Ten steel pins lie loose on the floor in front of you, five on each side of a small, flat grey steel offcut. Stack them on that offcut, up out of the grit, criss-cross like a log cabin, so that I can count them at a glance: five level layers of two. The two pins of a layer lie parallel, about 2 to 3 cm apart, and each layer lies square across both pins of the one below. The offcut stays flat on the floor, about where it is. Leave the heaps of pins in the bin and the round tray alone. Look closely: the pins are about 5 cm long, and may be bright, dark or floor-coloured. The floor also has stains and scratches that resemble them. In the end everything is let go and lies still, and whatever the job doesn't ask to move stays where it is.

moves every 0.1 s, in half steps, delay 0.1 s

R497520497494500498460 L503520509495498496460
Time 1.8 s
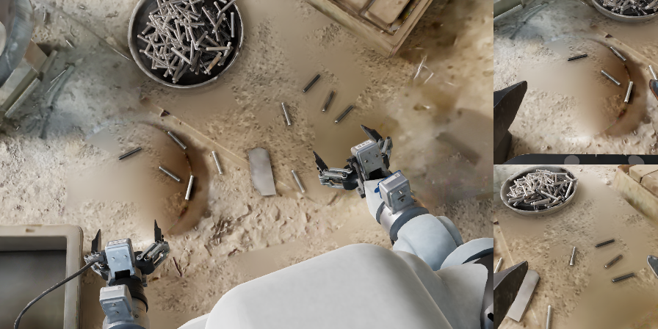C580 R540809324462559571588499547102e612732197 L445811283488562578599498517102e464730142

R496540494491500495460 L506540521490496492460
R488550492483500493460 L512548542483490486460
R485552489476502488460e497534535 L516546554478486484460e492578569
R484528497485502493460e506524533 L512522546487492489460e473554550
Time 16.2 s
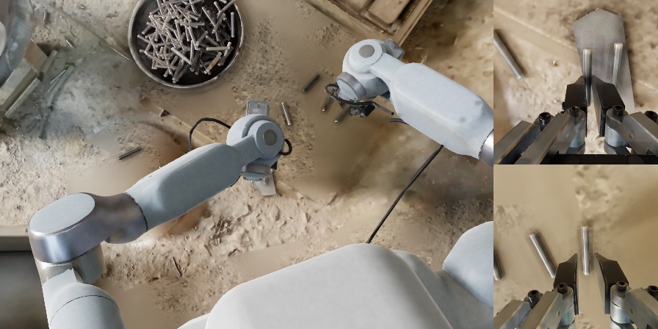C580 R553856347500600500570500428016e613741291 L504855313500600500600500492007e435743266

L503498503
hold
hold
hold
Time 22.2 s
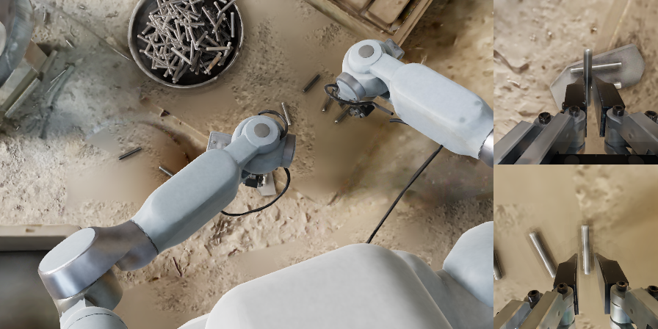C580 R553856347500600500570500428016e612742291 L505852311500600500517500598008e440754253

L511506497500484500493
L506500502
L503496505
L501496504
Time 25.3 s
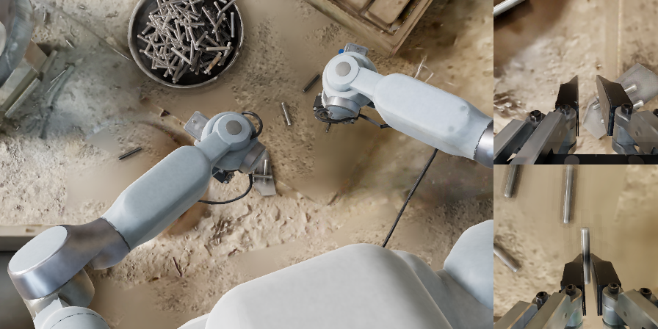C580 R543853340501600500597499475007e611740294 L491852313501600500565500576016e428748255

R441488468499428502493 L412496520501580503500
R445490469500428500493 L414496518501582503500
R443492469500426500493 L414498518501580503500e453446516
R443492469502426501493e469458570 L410502519501580503500
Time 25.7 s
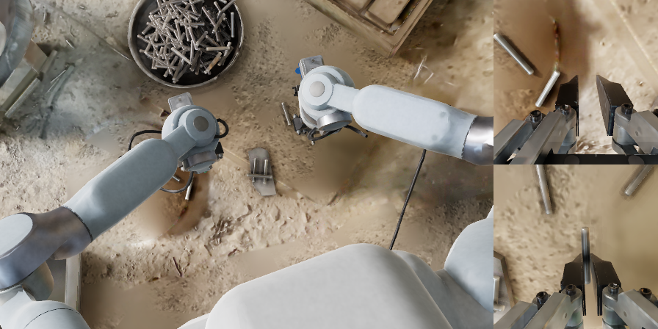C580 R532851333501600500596499527007e607739300 L476851316501600500597499525016e417736259

R443494469502428501493e454420609 L410504517499580502500
R454492474503426499493 L407504516499580504500
R457494478503424497493 L392500522502582507500e497364594
R456498473501424498493e394410594 L388502521501582509500
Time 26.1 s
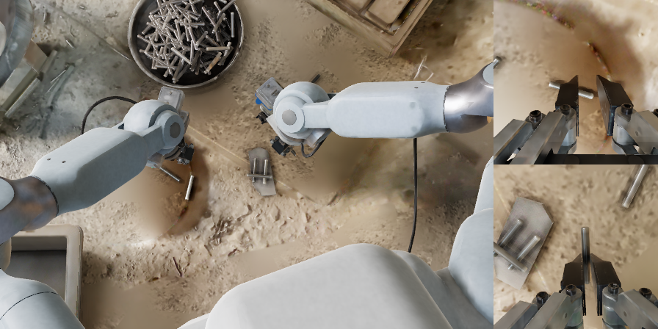C580 R519851325499600500570501571007e596727316 L461852319503600500594497467016e411718270

R455498477503424499493 L396508515500580506500
R464500486505432497493 L415510517499574504500
R466504481503440497493e402452536 L419510516499566504500e528460538
R475506486501456496493e417460523 L438514516501548503500e525478527
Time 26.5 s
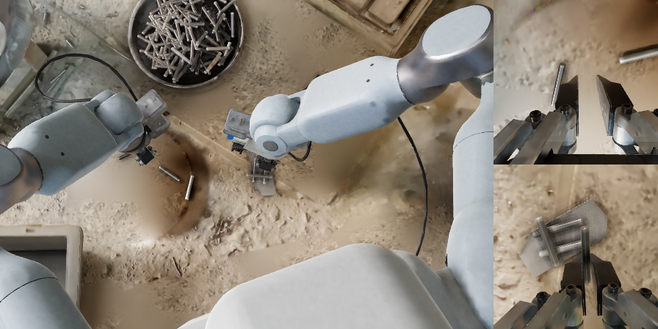C580 R509851319499600500527501596007e577715329 L444854322502600499562498422016e413705279

R484508497503468499493 L450516511501534504500
R496506505503486499493 L475510505501516503500
Re486490504 L492504504
R501498504e491490503
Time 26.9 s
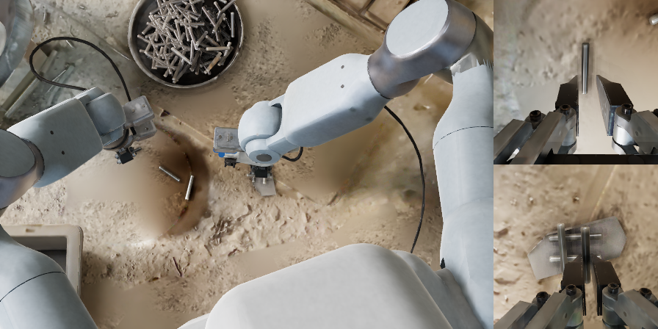C580 R506853317500600500508500600007e566711332 L436856324500600500545500411016e416702282

R500496506
R501498504
hold
hold
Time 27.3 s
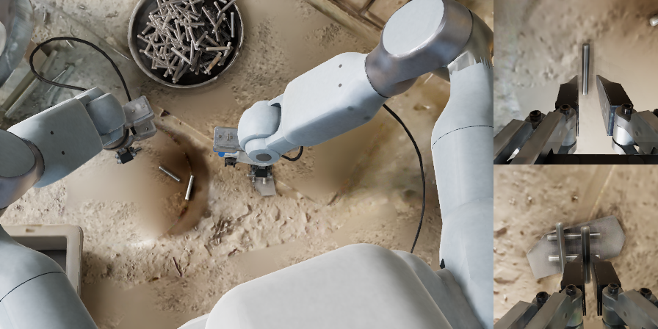C580 R506853317500600500508500600007e565710332 L436856324500600500545500411016e416703282

R499506504 L499514502
R499516504 L499528502
R501520503e466490502 L502528501
R504520495e457486503 L504522501
R505510504 L501512503
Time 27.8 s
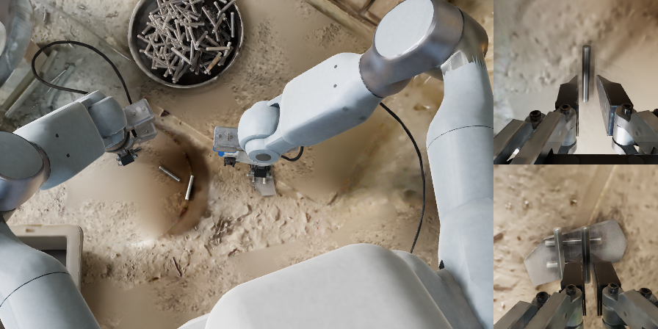C580 R506856317500600500509500600007e562709332 L436861324500600500545500411016e418706282

R504506506 L501506503
R500502500500500500514 L501502503500500500483
R498502499500498500509e485490501 L501502503500500500483
R501502498498498499507e485490501 L501502503500502500491
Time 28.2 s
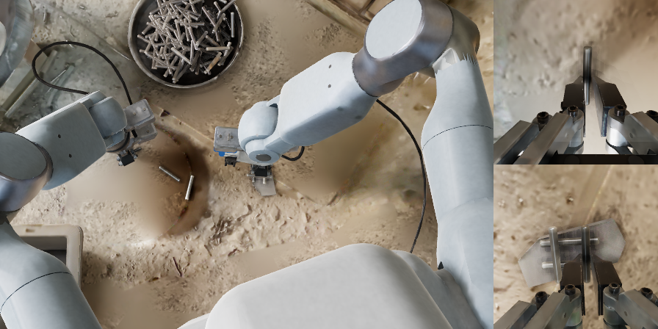C580 R506856318500600501509499600012e559708332 L436862324500600500546500411008e419707282

L504502501500502500493
L504500501500500500493
L503500499500500500493
R500488500 L503486499
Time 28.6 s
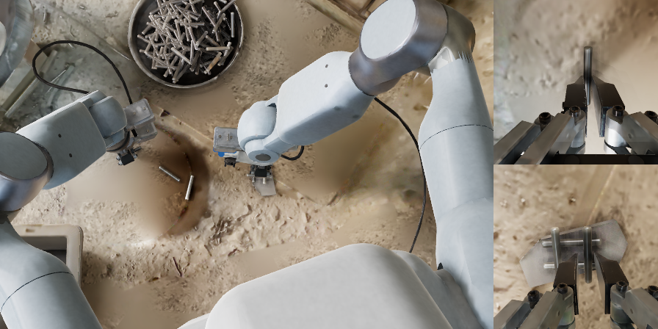C580 R506856318500600500508500600016e558707333 L436862324500600500545500411007e418707282

R500474500 L503472499
R508474513500520500500 L513462500500494500493e477476493
R515480526499538502500e520478509 L526460498500488500493e480478491
R526488542499558502500e536484505 L563464493499478497493
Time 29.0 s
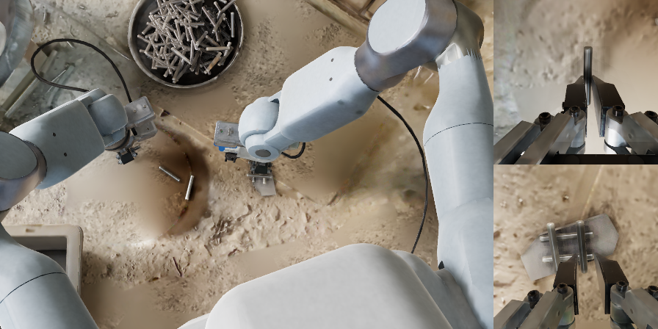C580 R507853319500600500517500598016e561705333 L437857324499600500547500412007e416704282

R532490557502572501500 L585468490499468497493
R536494564502580501500 L599476486501464498493
R531498559499578502500 L600482482499464497493
R531500559499578502500 L604488479499464496493e517518506
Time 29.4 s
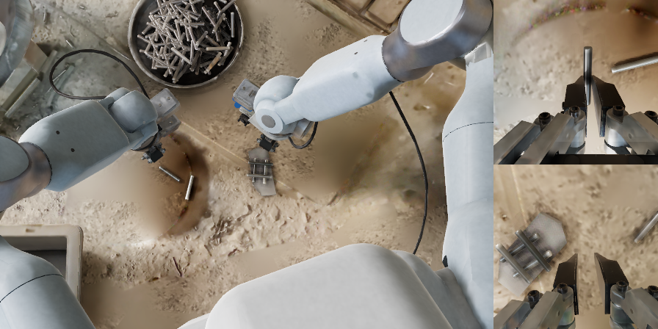C580 R514851330500600500564499577016e571705333 L452851322498600500567501425007e415705281

R533500561500580500500 L602488485501464496493e524516512
R533502559500580500500 L600490484501466498493
R533504561502580501500 L599492481499466497493
R535506562502580501500 L602496483499464497493
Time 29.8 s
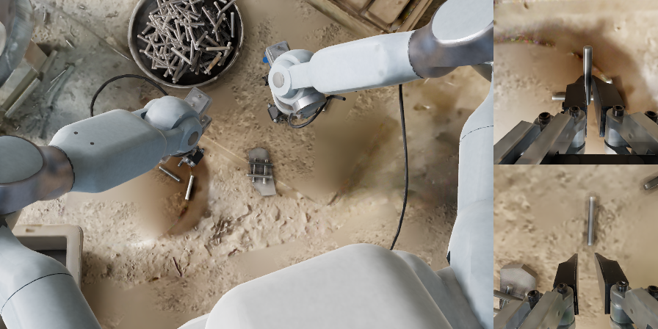C580 R522851342501600500595499530016e581708331 L470850319499600501584501446007e419710281

R533506561499580502500e555550467 L604496485499464497493e545526517
R535508562499580502500e555562459 L604498485499464497493e551524519
R533512559499584502500 L594500488500466500493
R527514553499576502500 L584504487501466498493
